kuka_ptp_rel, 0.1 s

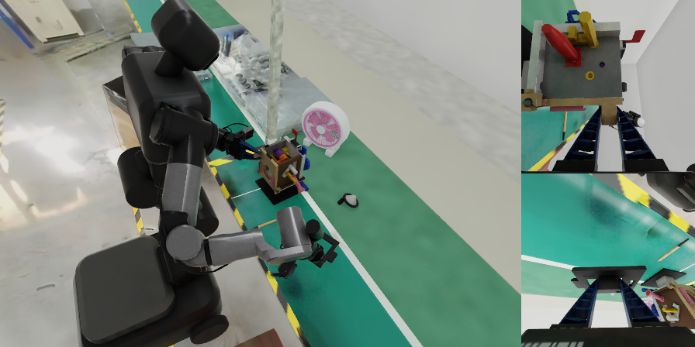R joints 25 -52 -34 -106 -78 73 49, 266 -464 145, 41 21 -89, -42 91 2, 38. L joints 5 35 -45 -108 -11 -19 -24, 281 -40 188, 58 -82 0, 0 0 100, 24. Camera -130 -892 1081, 31 62 -73, 90 -43 1

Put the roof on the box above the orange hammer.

R: PTP_REL {A1 -0.70, A2 -2.28, A3 -0.51, A4 -2.51, A5 -2.69, A6 2.59, A7 -0.56}
R: GRIP(0.0)
L: GRIP(0.0)
